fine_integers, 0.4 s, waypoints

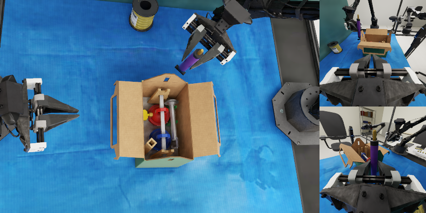R 97 -63 183, -74 67 -12, 66 75 11, 21. L -50 227 191, 11 -97 -24, -99 -11 0, 1. Camera -249 189 892, 29 -22 -93, -5 -98 21
9729,-6333,18340,-5337,-16453,-6295,2111,-5038,22739,19121,14753,-13209,11544,117

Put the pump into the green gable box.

4517,-3900,25102,-685,-21629,-3266,0,-5029,22748,19150,14746,-13199,11555,192
